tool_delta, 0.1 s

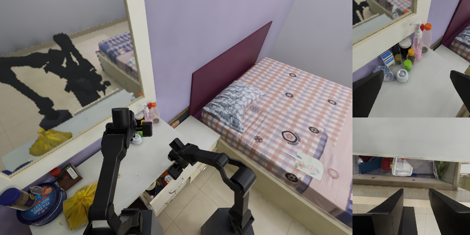R 18 881 382, -19 97 17, 64 -1 77, 32. L -197 596 450, -3 64 77, 100 0 4, 86. Camera 885, 0 77 64, 100 0 0

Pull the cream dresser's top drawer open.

R513508508500495507501
